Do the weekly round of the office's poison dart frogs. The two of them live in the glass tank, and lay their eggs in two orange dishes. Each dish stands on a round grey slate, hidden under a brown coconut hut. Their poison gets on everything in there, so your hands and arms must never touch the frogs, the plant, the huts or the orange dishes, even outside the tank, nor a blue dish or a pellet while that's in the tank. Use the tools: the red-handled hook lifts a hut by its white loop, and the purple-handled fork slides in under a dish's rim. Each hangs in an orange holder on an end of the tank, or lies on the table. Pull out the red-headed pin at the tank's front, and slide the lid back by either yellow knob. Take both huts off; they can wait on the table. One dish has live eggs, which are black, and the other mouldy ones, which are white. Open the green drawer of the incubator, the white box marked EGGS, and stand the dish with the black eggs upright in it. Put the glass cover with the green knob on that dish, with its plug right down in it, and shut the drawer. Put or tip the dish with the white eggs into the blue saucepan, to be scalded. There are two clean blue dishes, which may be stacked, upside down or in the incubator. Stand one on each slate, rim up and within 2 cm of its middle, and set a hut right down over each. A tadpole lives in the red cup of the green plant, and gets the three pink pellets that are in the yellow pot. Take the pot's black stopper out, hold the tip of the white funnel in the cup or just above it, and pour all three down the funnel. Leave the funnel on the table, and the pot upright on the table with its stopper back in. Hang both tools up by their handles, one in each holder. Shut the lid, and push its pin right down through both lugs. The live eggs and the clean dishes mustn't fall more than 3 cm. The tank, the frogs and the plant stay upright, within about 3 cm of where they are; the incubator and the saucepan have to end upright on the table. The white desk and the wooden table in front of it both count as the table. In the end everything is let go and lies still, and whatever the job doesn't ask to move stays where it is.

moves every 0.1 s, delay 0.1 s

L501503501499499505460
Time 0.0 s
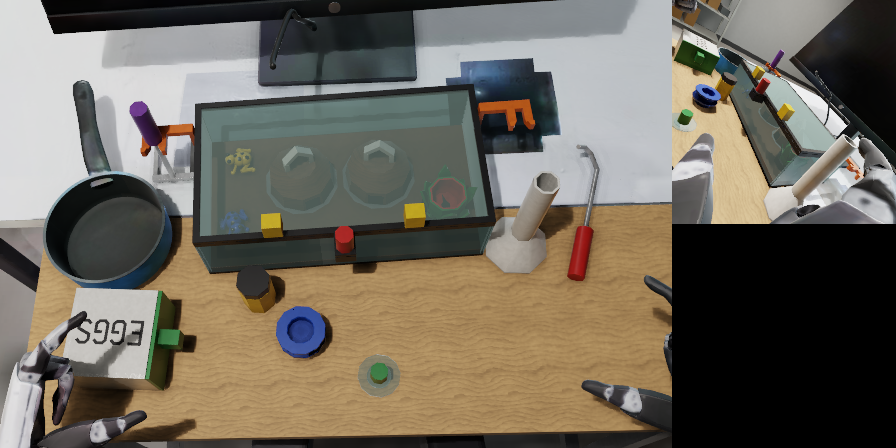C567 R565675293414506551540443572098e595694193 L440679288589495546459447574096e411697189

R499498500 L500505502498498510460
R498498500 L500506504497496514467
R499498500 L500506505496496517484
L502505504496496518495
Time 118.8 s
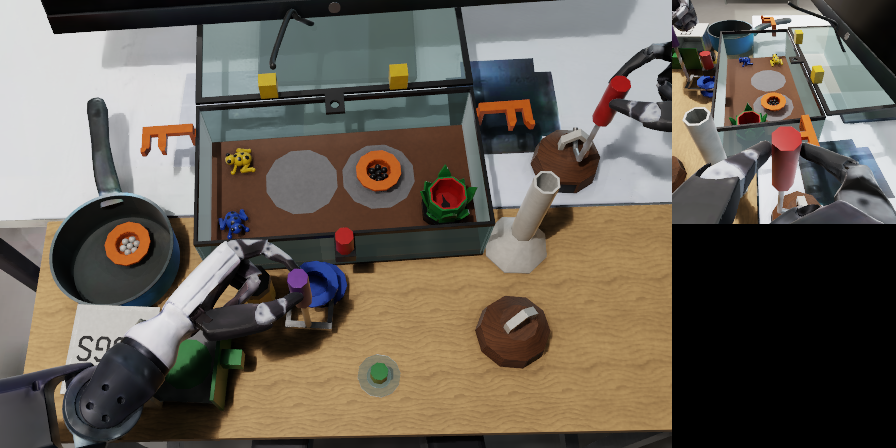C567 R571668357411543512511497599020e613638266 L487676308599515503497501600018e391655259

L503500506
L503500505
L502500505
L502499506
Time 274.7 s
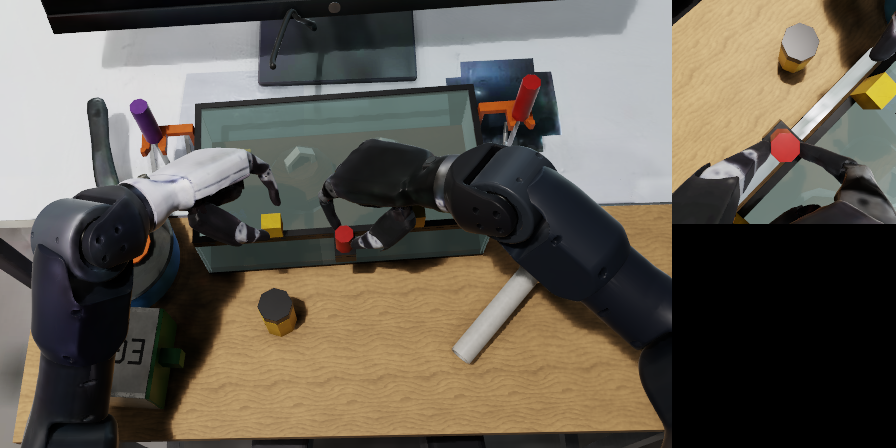C567 R499689326471593480426491566021e578663281 L478683330561577481529500596034e432685266

R500503500499500500520
R499498500501499500506
R499497500
R499497500
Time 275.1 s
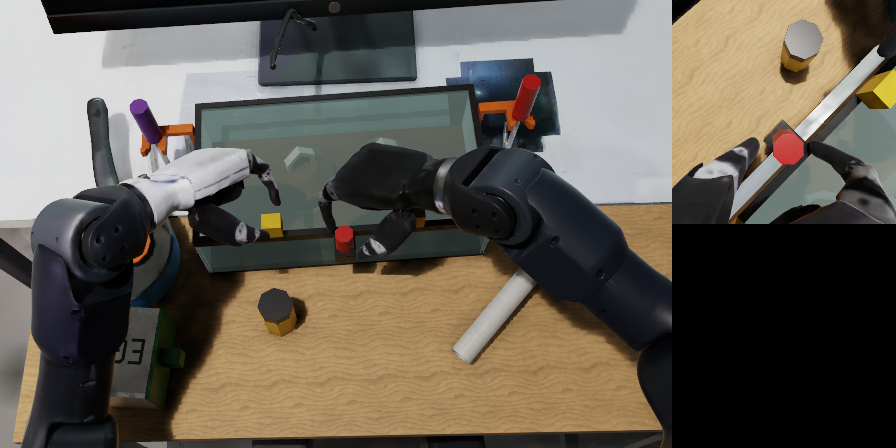C567 R499691326472594479426493567038e578664281 L478683330561577481529500596034e431685265

hold
L489498500500498496500
L478496500499497492500
L465494500498495489500e468499486
L460493500498493488500e462497484
L462497502498493493500
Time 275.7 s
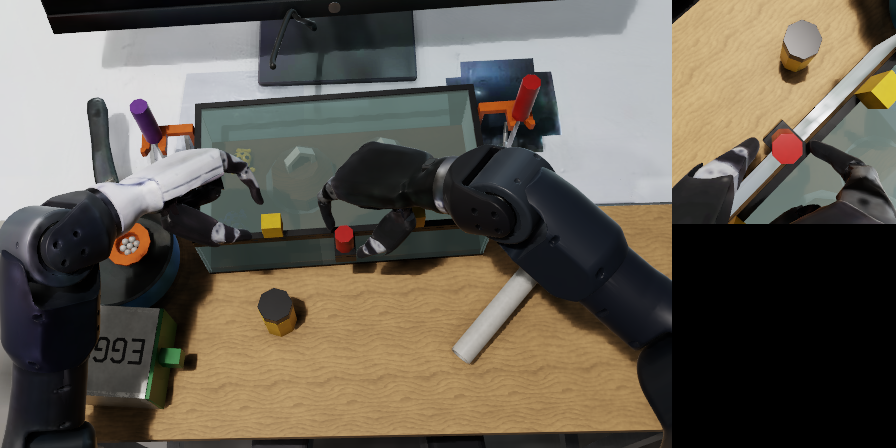C567 R499690326472594479426492567038e578663281 L469679329573566482526498597034e424685263

R503488502 L464497500498494492500
R505475504 L464493500498494489500e471496484
R505476504 L471496500499495492500e471494485
R514476504500504501500 L472501501498495496500
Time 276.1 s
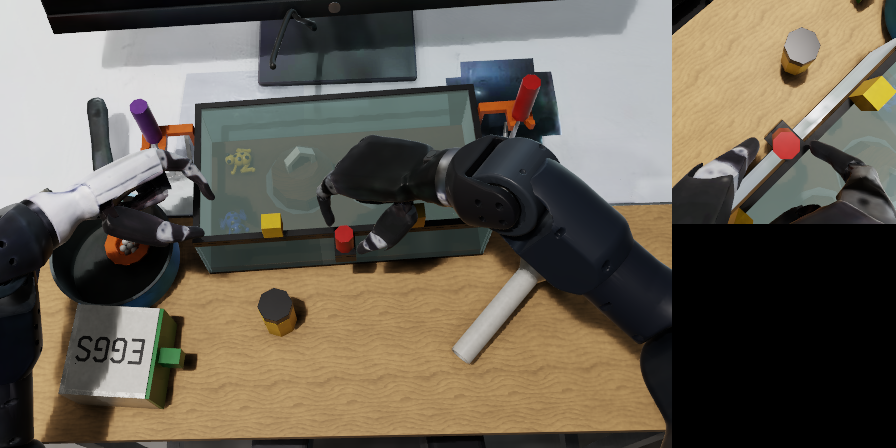C567 R499685326471593479425492566038e578661282 L459676328581556485520497598034e416684258

R522474501498506502500 L478500499498497495500
R525477502498506502500 L482498500499497495500
R530481502498506503500 L488499500500498497500e482493491
R535484501497507503500 L495500500e482492493
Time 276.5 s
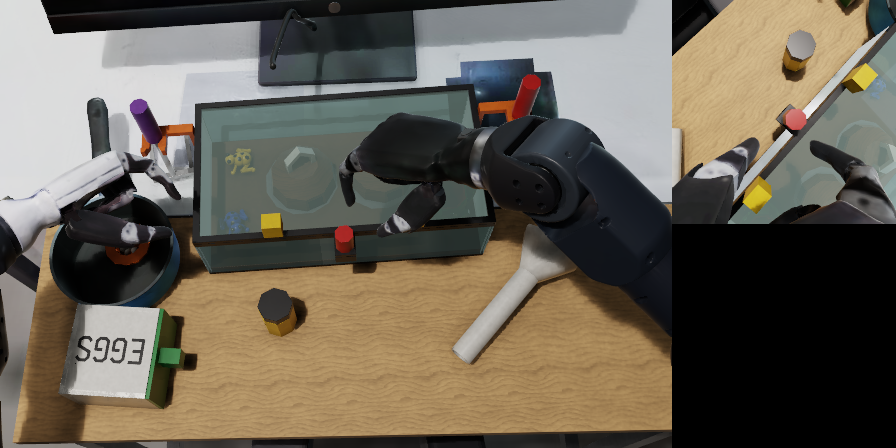C567 R507674327466592479430490570038e585657281 L452674328586549487516497599034e410683255

R536488501497508502500 L495504500
R538494501497509503500 L498502501
R540497500497510504500
R539500500496510504500 Le492495497
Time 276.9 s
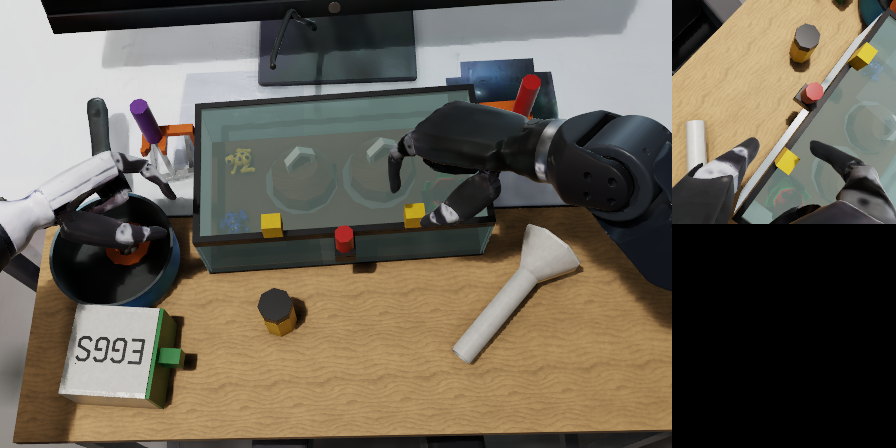C567 R518670327460589480437489577038e593656277 L451675328585550487516497599034e406681254

R540503500496509504500 Le490494497
R541505500496509504500 L497502500
R539506500497509503500
R537509500497509503500
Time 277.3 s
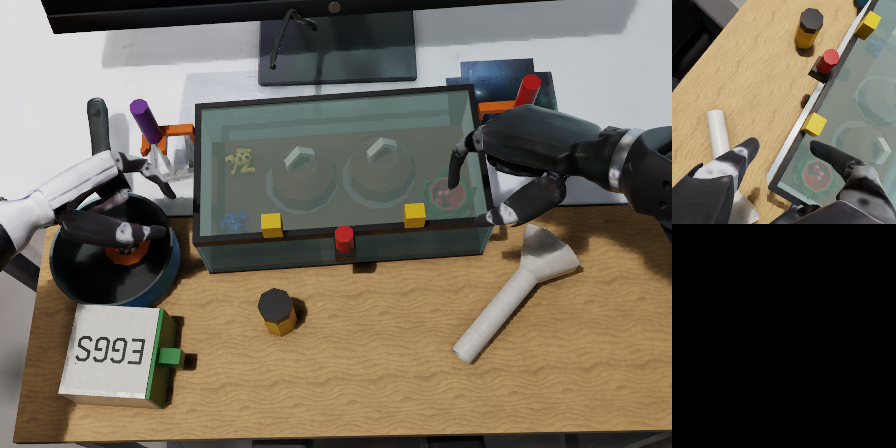C567 R532670327452586481447489584038e602658269 L451676328585550487516497599034e404680253

R533511499497507503500
R529511499496506502500e517500482
R524510500497506502500e514498485 Le492495497
R517507500498505501500 Le492495497
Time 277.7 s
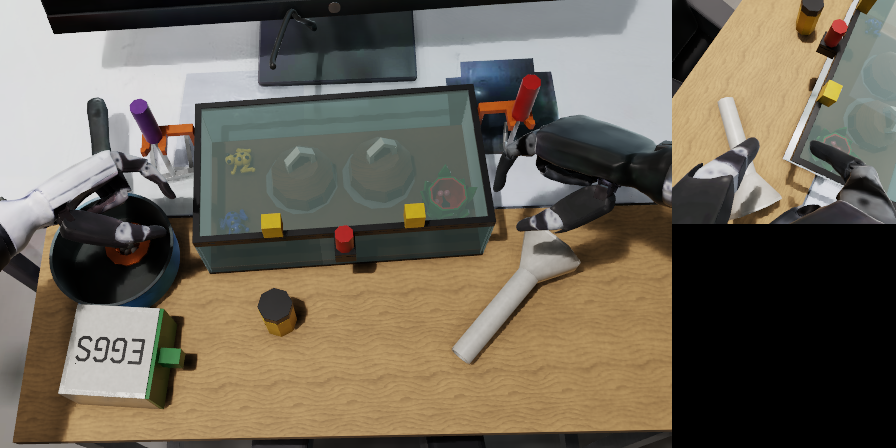C567 R544672327446583483455489589038e609659262 L451675328586549487516497599034e404679253

R514507499498503501500 L499501499
R512506499498503501500 L500500500
R511506500499503501500
R509504500
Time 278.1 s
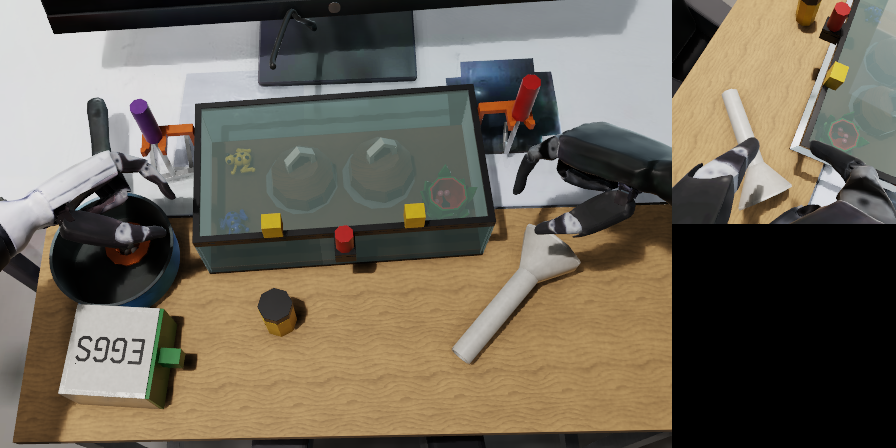C567 R547674327445582484458490590038e611659260 L450676328585550487516498599034e402678253

R509505499499502501500
R509504499498502501500
R509505499498502501500
R507503500
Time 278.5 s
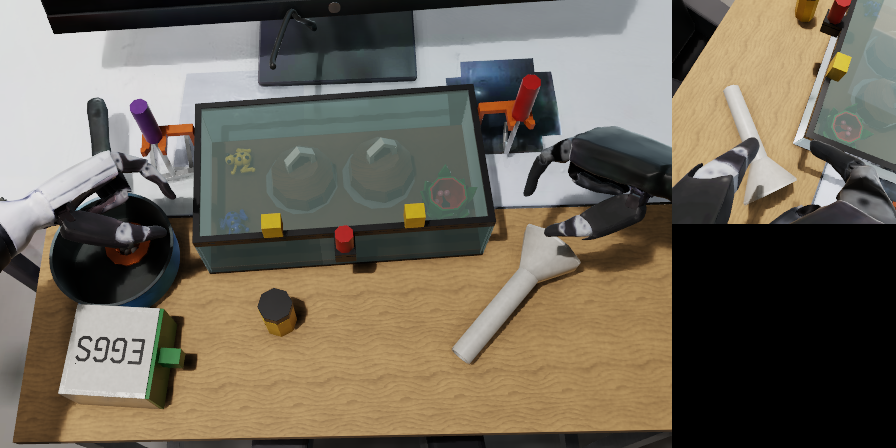C567 R550675326444581484460490591038e612659258 L451676328586550487516498599034e402678252

R504502500
hold
hold
hold
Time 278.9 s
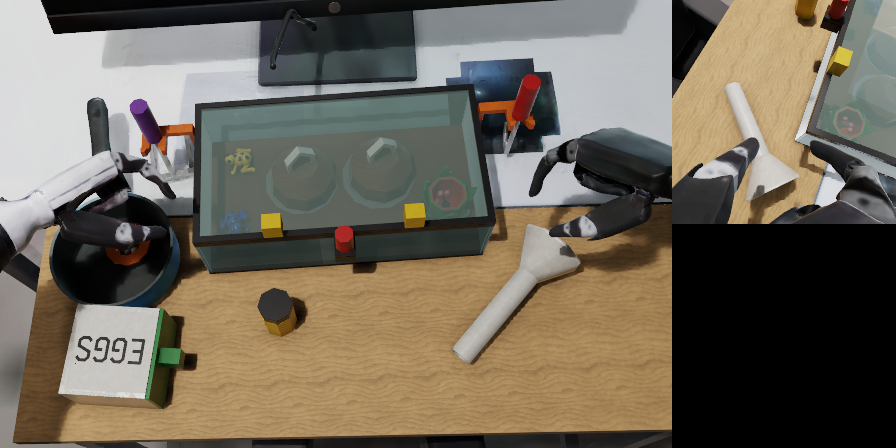C567 R551676327443581484461490591038e613659257 L451676328586550487516498599034e402678252

hold
hold
hold
hold
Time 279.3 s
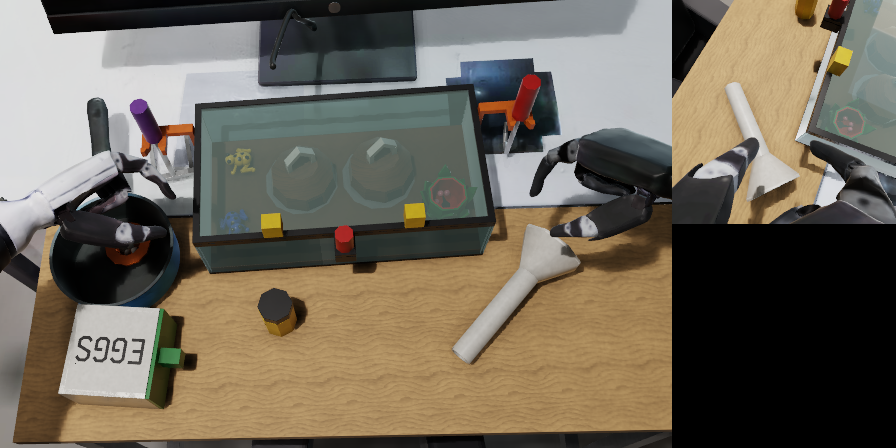C567 R551676327443581484461491592038e613659257 L451676328586550487516498599034e402678252

hold
hold
hold
hold
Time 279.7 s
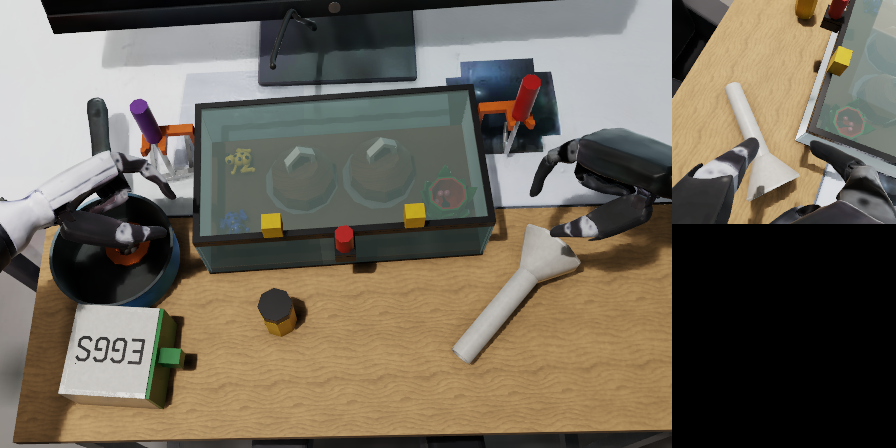C567 R551676327443581484461491592038e613659257 L451676328586550487516498599034e402678252

hold
hold
hold
hold
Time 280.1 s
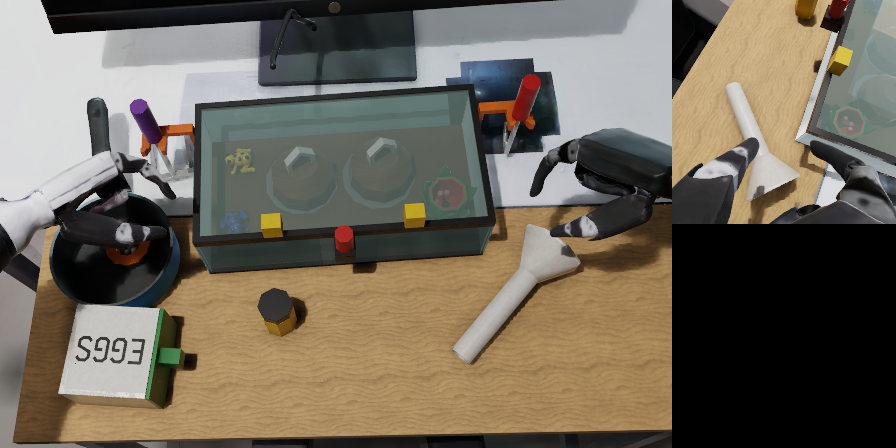C567 R551676327443581484461491592038e613659257 L451676328586550487516498599034e402678252

done
